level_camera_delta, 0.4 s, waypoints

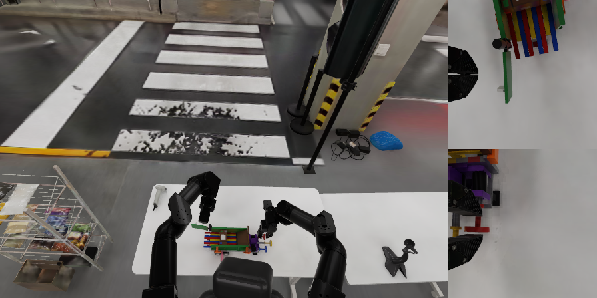R 283 1327 561, -2 100 -1, 100 2 0, 25. L -72 1207 628, -17 98 3, -97 -18 19, 0. Camera 1398, 2 72 69, 100 -3 0

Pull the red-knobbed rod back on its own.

R533502503501501498499 L501500500
